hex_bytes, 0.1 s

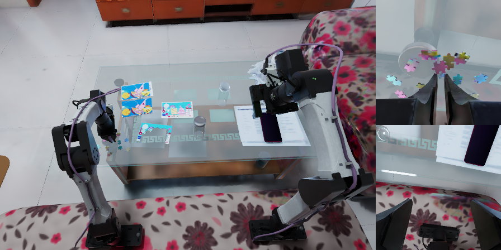R 264 592 445, -9 87 48, 98 0 18, 85. L -358 865 500, -2 99 14, 97 -1 24, 10. Camera 879, -1 83 56, 100 1 0

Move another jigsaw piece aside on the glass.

80080080080080080004C8087977E58048027EEEB4
